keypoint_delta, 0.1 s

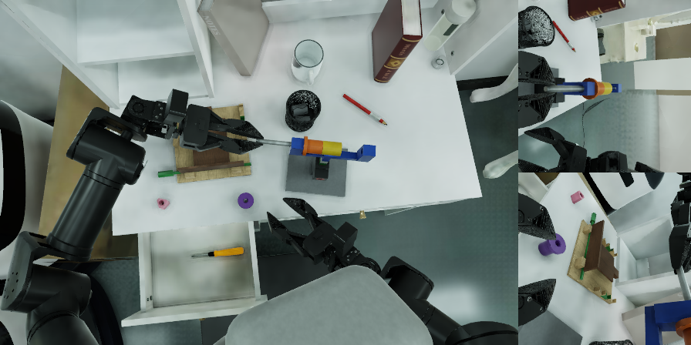R 45 916 101, -68 36 64, 73 25 64, 52. L -3 774 229, 94 34 -10, -11 0 -99, 10. Camera 1003, 0 98 20, 100 0 0

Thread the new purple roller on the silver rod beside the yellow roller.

R487512497496513485496495502 L500500500501500509498500490
